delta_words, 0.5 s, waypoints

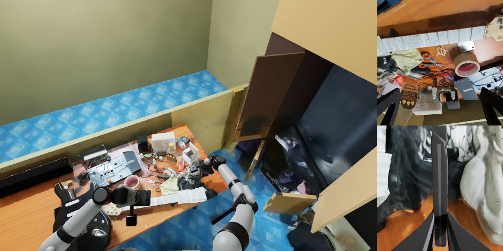R 98 1127 613, -22 97 -11, -32 3 95, 13. L -231 920 372, -1 95 31, -100 -1 -3, 89. Camera 1179, 1 73 68, 100 -1 0

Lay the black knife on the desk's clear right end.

R right 81 up 6 near 7 tipaway 1 cw 23 tipright 9 close 13
